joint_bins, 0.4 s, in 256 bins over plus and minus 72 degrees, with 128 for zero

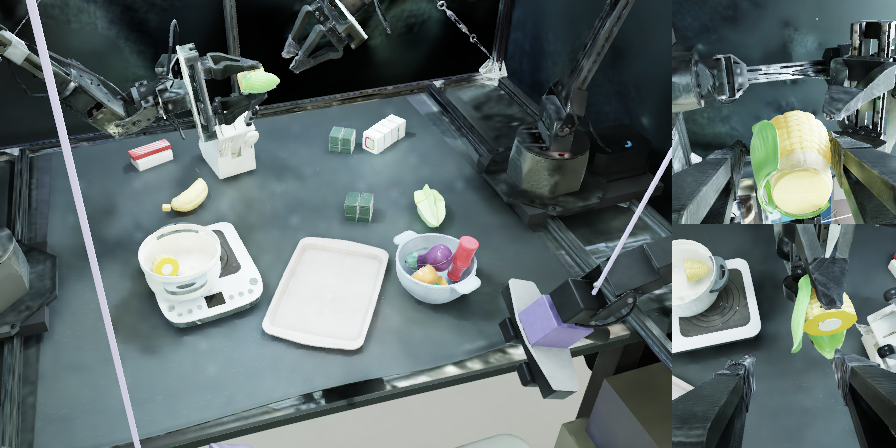R joints -17 -17 23 20 31 -24, 84 -35 287, 4 80 -60, 100 -6 -1, 40. L joints 24 2 49 23 -60 -103, 112 17 246, 6 -99 10, -1 10 99, 40. Camera -857 203 744, 74 -24 -62, -31 -95 0

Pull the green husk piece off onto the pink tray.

129 128 128 126 128 130 152 128 128 128 128 128 128 0
